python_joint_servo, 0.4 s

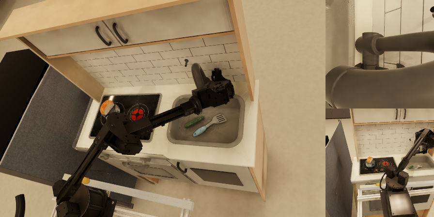R joints -47 65 -42 56 62 6, 435 -292 131, 68 32 -67, 69 4 72, 51. Camera 24 -500 767, 39 46 -80, 25 -88 -40
arm.servo_j([-0.813, 1.128, -0.733, 0.970, 1.080, 0.108])
arm.gripper.move(0.051)

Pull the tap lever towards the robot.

arm.servo_j([-0.830, 1.159, -0.693, 1.001, 1.045, 0.035])
arm.gripper.move(0.052)
